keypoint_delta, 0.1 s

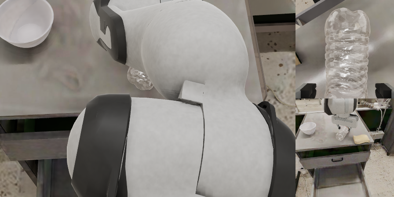R 28 851 560, 0 100 -1, -88 0 48, 76. Camera 905, 0 89 45, 100 0 0

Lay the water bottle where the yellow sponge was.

R499516502506499498498500503
